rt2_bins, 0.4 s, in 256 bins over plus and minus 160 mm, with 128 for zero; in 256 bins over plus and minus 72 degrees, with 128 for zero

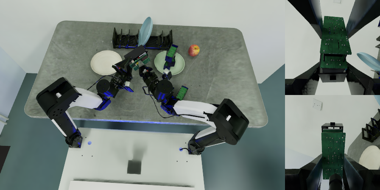R 313 -9 268, 85 52 8, 25 -25 -94, 35. L 339 43 261, 83 -46 30, 18 -28 -94, 40. Camera -187 -29 920, 47 1 -89, 5 -100 2

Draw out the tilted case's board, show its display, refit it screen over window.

0 104 115 155 137 120 131 255 125 123 123 125 133 125 255
